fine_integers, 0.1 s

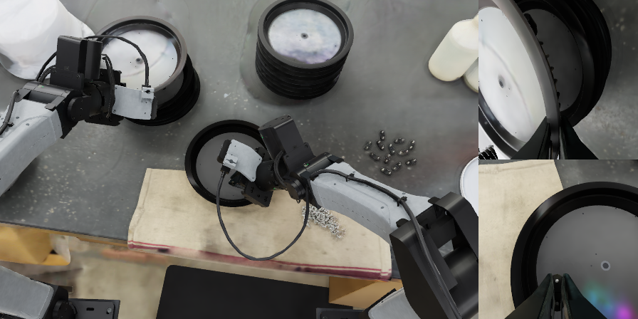R 277 -24 68, 17 64 -75, 96 -26 0, 9. L 425 216 155, 62 -12 -78, -77 7 -63, 10. Camera -33 -28 840, 42 0 -91, 4 -100 2
27729,-2368,6834,-20645,-15728,-7770,946,42450,21642,15546,-17499,19658,-7471,957

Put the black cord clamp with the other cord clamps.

27852,-2461,7043,-20710,-15617,-7884,422,42475,21606,15273,-17476,19692,-7428,0
